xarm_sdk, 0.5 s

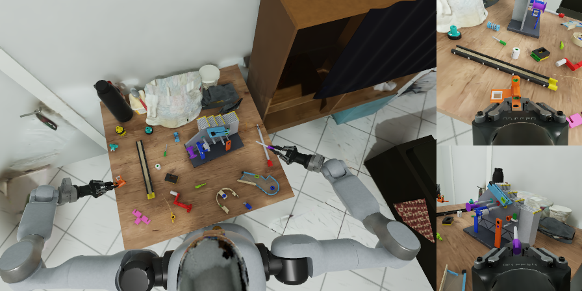R 461 -295 175, 53 80 -28, 84 -52 12, 14. L 363 485 76, 27 -72 -64, -84 -50 21, 16. Camera 78 -21 1264, 36 -2 -93, -8 -100 -1
right.set_servo_cartesian([461.5, -295.1, 174.8, 157.6, -72.1, 79.6])
right.set_gripper_position(116)
left.set_servo_cartesian([362.9, 484.7, 75.6, 161.8, -47.7, -45.6])
left.set_gripper_position(133)

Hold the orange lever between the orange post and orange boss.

right.set_servo_cartesian([461.5, -295.3, 174.8, 157.7, -72.1, 79.5])
right.set_gripper_position(0)
left.set_servo_cartesian([357.1, 430.7, 96.2, 135.2, -47.7, -13.3])
left.set_gripper_position(0)
